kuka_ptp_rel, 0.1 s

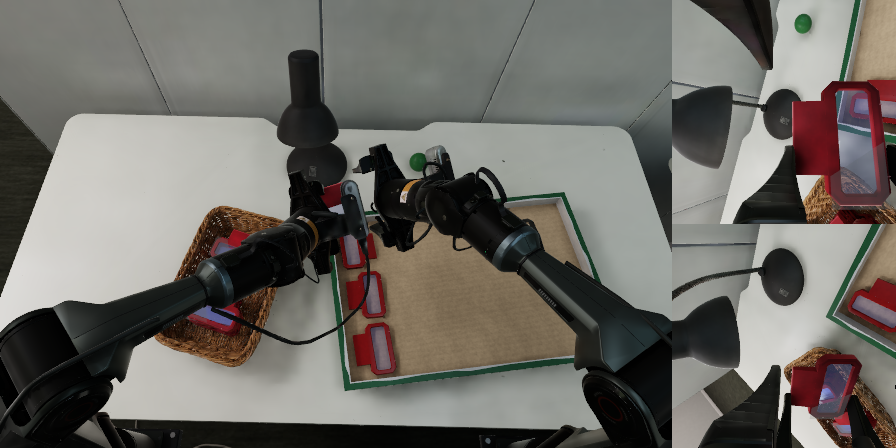R joints 32 96 -75 8 34 88, 382 -58 248, 48 42 -77, -73 -30 -62, 91. L joints -48 100 -69 49 29 -6, 370 20 222, 68 -22 -70, -73 -27 -63, 70. Camera 0 0 889, 46 0 -89, 2 -100 1

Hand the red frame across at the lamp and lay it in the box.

R: GRIP(90.5)
L: PTP_REL {A1 0.06, A2 -0.06, A3 0.12, A4 0.05, A5 -0.10, A6 -0.01}
L: GRIP(59.5)
